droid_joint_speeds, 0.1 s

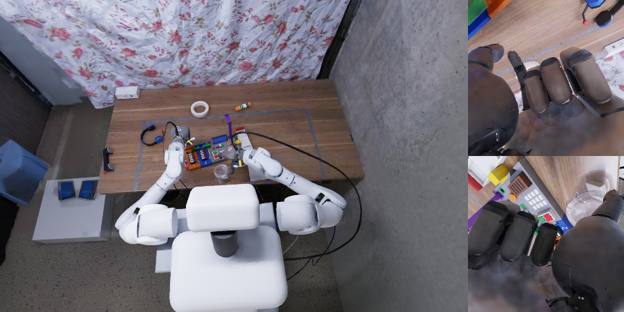R joints -47 -49 -40 -138 -55 -8 54, 391 -10 124, 3 1 -100, -90 -44 -3, 91, tips -58 -104 237, -61 -211 242, -20 -140 138, -1 -142 133, 16 -149 128. L joints 51 41 31 -122 66 39 -38, 562 195 115, 13 1 -99, 89 44 12, 7, tips -78 153 209, -78 171 213, -43 152 124, -25 150 119, -8 162 112. Camera -192 -21 1305, 47 -1 -88, -6 -100 -1

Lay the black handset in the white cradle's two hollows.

[0.09, 0.25, -0.29, 0.07, -0.23, -0.01, 0.15, 0.00, 0.000, 0.000, 0.000, 0.000, 0.000, 0.000, 0.000, 0.000, 0.000, 0.000, 0.000, 0.000, 0.000, 0.000, 0.000, 0.11, 0.02, -0.23, 0.01, -0.09, 0.19, -0.04, 0.88, 0.000, 0.000, 0.000, 0.000, 0.000, 0.000, 0.000, 0.000, 0.000, 0.000, 0.000, 0.000, 0.000, 0.000, 0.000]
